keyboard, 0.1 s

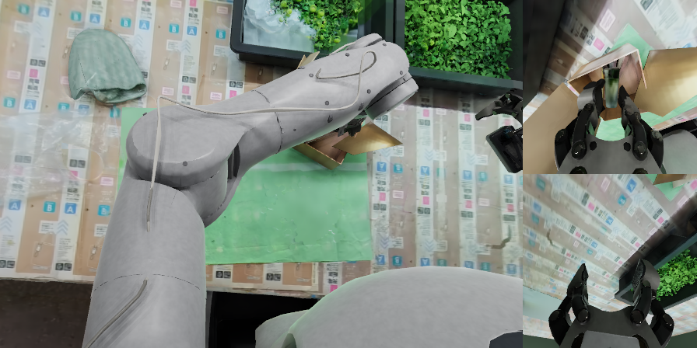R 528 701 214, -17 98 -10, -54 -1 84, 84. L 261 800 259, 7 100 6, 58 1 -81, 22. Camera 861, 15 97 18, 99 -15 0

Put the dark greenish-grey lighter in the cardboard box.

L> d1 f4 x22
